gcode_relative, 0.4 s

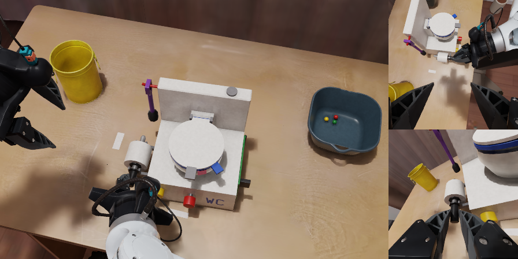R 370 135 81, 76 34 -55, 5 -88 -47, 15. L 364 237 267, 7 -34 -94, -98 -19 0, 70. Camera 93 -59 809, 49 12 -86, 24 -97 0

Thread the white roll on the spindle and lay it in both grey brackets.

T1 G91 G1 X0.1 Y-0.2 Z-5.1 A0.0 B0.0 C0.0 S0.0
T2 G91 G1 X0.0 Y0.0 Z0.0 A0.0 B0.0 C0.0 S70.4
